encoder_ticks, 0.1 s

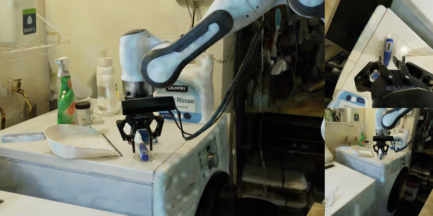R joints -8 7 24 -119 -11 126 67, 554 124 20, 1 -11 -99, 71 70 -7, 47. Camera -143 1082 444, 53 -81 -25, -84 -55 0
1952,2131,2318,695,1922,3482,2808,47

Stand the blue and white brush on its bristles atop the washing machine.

1951,2124,2317,678,1920,3507,2809,8
